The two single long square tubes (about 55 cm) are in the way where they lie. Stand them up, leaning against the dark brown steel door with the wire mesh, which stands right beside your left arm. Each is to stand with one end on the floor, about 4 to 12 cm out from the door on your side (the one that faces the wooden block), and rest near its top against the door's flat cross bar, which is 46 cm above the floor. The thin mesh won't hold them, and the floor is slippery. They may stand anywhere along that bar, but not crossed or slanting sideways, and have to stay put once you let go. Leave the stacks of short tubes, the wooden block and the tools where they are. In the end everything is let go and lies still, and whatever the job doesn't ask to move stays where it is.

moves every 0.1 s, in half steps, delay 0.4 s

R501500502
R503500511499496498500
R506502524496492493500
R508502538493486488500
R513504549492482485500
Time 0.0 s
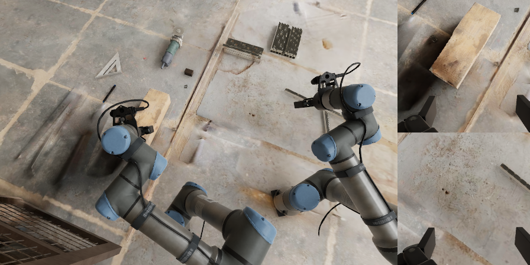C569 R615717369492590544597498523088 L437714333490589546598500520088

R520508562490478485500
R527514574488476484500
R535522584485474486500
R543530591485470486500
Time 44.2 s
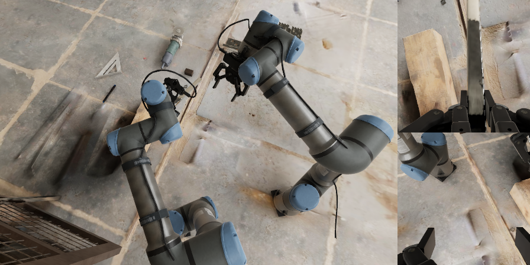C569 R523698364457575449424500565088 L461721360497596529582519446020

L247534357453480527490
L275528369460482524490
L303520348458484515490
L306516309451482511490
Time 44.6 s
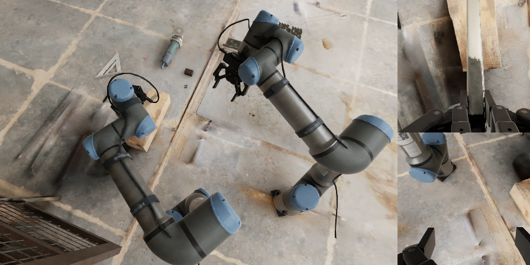C569 R523698364457575449424500565088 L419729351476596511583526451020

L330514326456482509490
L367506326460484503490
L380504309457484498490
L360502250443478495490
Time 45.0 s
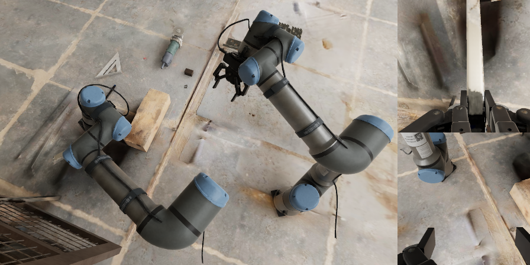C569 R523698364457575449424500565088 L379734325464591482585524453020

L405498289453482491490
L439496338465486490490
L466494399481492495490
L486498455492496498490
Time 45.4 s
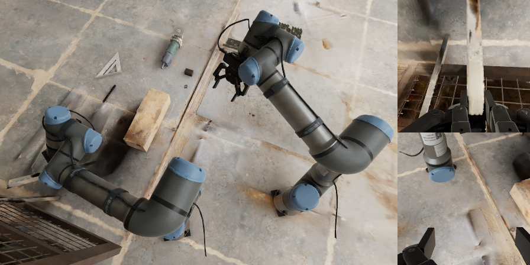C569 R523698364457575449424500565088 L351736288466581452590513458020

L497500489
hold
hold
hold
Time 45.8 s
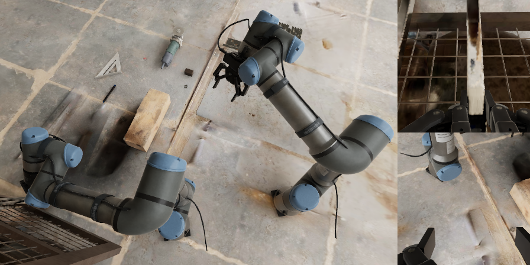C569 R523698364457575449424500565088 L340735261474571434593501464020

hold
L499506496
L498514493
L495522488
L494526486
L497518489
L497520489499500498490
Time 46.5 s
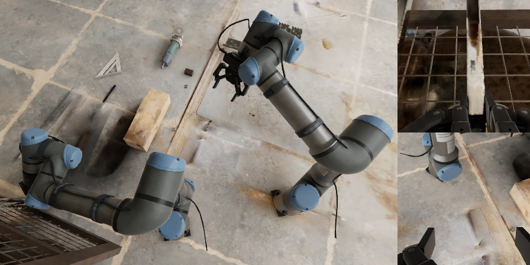C569 R523698364457575449424500565088 L339736260474570434593501464020

L497522489
L495524486
L495524486
L494526486
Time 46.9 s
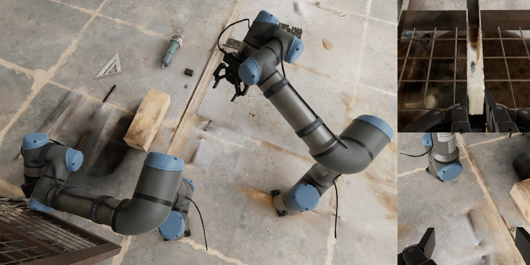C569 R523698364457575449424500565088 L339739258474570434593500464020

L495522488
L496516491
L496514491
L496514491
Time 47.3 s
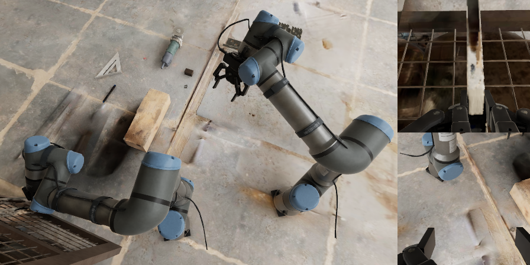C569 R523698364457575449424500565088 L338744255475570433593500464020

L498510491
L499506496
L499504498
L500500500500500500540
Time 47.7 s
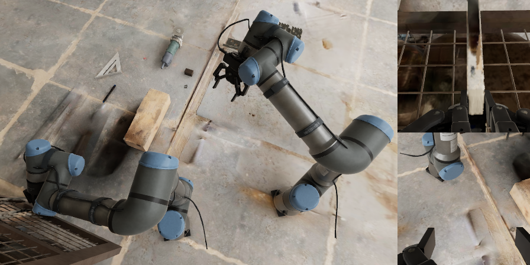C569 R523698364457575449424500565088 L337747253475570433593500464020

L499500502500500500540
L501498502500500500540
L501498502500500500540
L502492507500500500540
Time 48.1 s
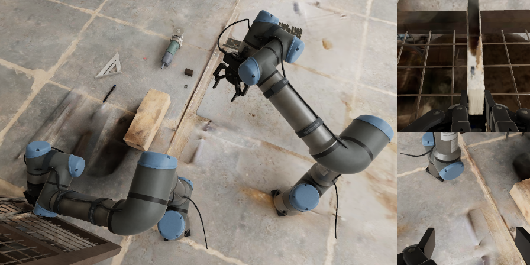C569 R523698364457575449424500565088 L337748253475570433593499464020

L503484511500500500536
L505476518500500500524
L507474521500500500513
L508472523
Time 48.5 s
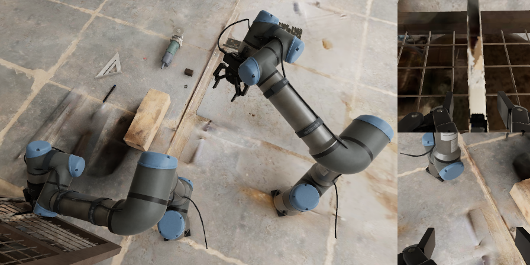C569 R523698364457575449424500565088 L337748253475570433593499464058

L509472521
L509472521
L507474521
L506472522
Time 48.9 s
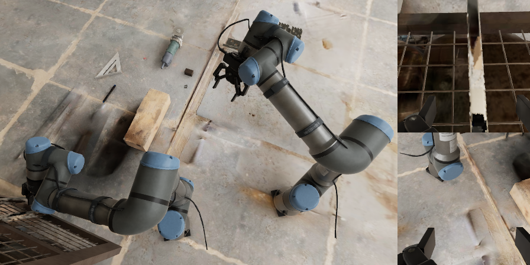C569 R523698364457575449424500565088 L338745256475570433593499464088

L507472521
L509472521
L509474521
L508472523
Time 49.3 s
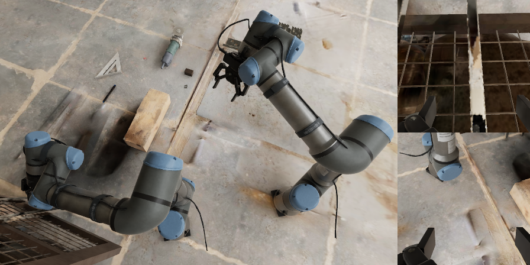C569 R523698364457575449424500565088 L340740260475570433593499464088

L507472521
L507474519
L508478517
L505484512
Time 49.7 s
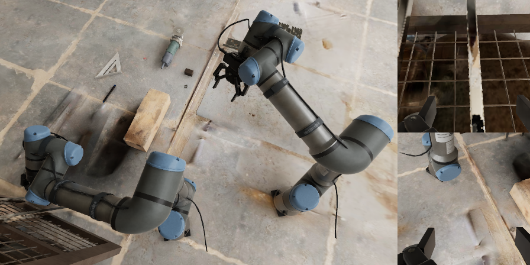C569 R523698364457575449424500565088 L341736264475570433593499464088

L501490504
L500496500
hold
hold
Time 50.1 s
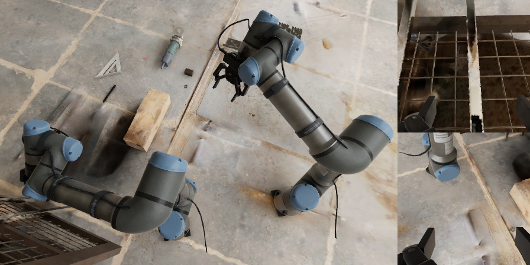C569 R523698364457575449424500565088 L342732267475570433593499464088

hold
hold
hold
hold
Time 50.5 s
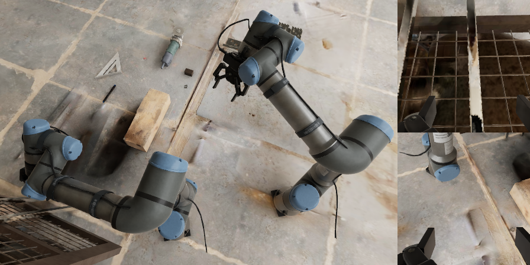C569 R523698364457575449424500565088 L342732267475570433593499464088

hold
hold
hold
hold
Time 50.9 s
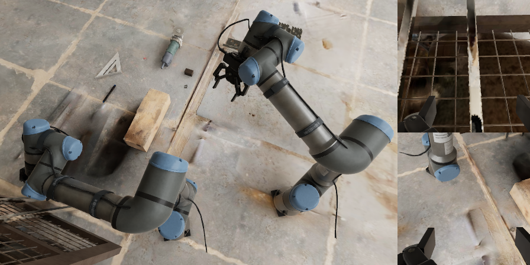C569 R523698364457575449424500565088 L342732267475570433593499464088

hold
hold
hold
hold
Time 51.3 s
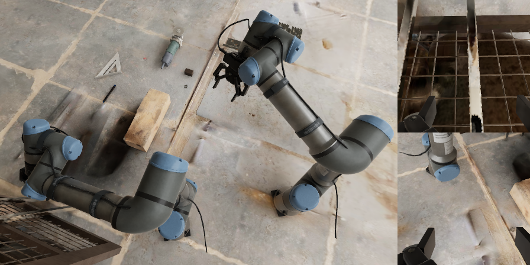C569 R523698364457575449424500565088 L342731267475570433593499464088

done
